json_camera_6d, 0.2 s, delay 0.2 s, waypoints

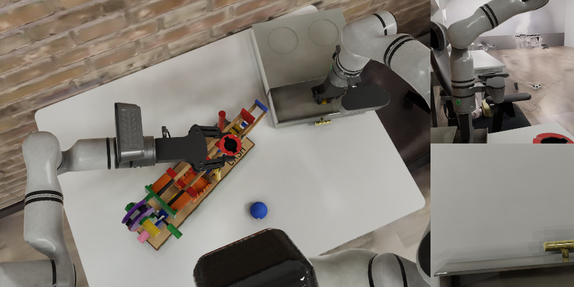R 277 -113 1046, -1 27 96, -99 13 -4, 17. L 20 7 792, 96 -5 26, 12 96 -25, 39. Camera 990, 0 -27 -96
{"right": {"position": [0.277, -0.113, 1.046], "rotation": [0.140, 0.953, -0.268, -0.990, 0.134, -0.043], "gripper": 0.017}, "left": {"position": [0.020, 0.007, 0.792], "rotation": [0.237, -0.275, -0.932, 0.116, 0.960, -0.254], "gripper": 0.039}}

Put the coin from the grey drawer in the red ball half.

{"right": {"position": [0.278, -0.114, 1.046], "rotation": [0.148, 0.952, -0.269, -0.989, 0.144, -0.037], "gripper": 0.000}, "left": {"position": [0.020, 0.007, 0.791], "rotation": [0.234, -0.273, -0.933, 0.117, 0.961, -0.252], "gripper": 0.000}}
